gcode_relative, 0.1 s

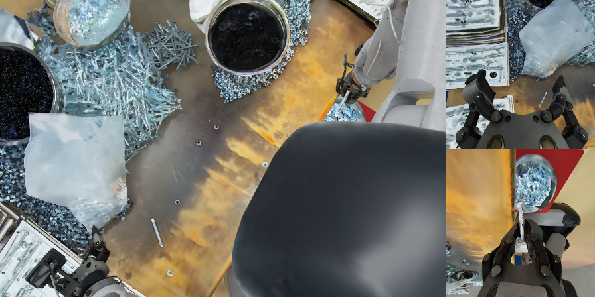R 67 -517 26, 0 0 -100, -100 -4 0, 11. L 462 255 256, 81 -9 -58, -12 -99 -1, 121. Camera 202 30 1071, 11 -18 -98, -86 -51 0

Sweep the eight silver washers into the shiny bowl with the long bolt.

T1 G91 G1 X11.1 Y-0.6 Z5.3 A0.0 B0.0 C0.0 S5.1
